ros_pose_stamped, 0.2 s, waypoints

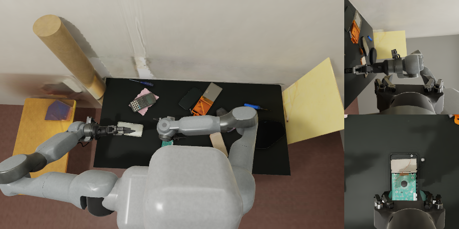R 283 17 34, 0 -1 -100, -12 -99 1, 74. L 275 201 287, 6 -99 11, -9 11 99, 80. Camera 63 -2 1274, 29 0 -96, 4 -100 1
right_pose: {position: {x: 0.2831, y: 0.0170, z: 0.0341}, orientation: {x: 0.998, y: -0.060, z: 0.002, w: 0.003}}
right_gripper: {position: 0.0740}
left_pose: {position: {x: 0.2753, y: 0.2009, z: 0.2867}, orientation: {x: 0.667, y: -0.006, z: 0.052, w: 0.743}}
left_gripper: {position: 0.0800}

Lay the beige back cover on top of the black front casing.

right_pose: {position: {x: 0.2829, y: -0.0104, z: 0.0553}, orientation: {x: 0.999, y: -0.035, z: 0.011, w: 0.001}}
right_gripper: {position: 0.0742}
left_pose: {position: {x: 0.2752, y: 0.2006, z: 0.2866}, orientation: {x: 0.667, y: -0.006, z: 0.052, w: 0.743}}
left_gripper: {position: 0.0797}
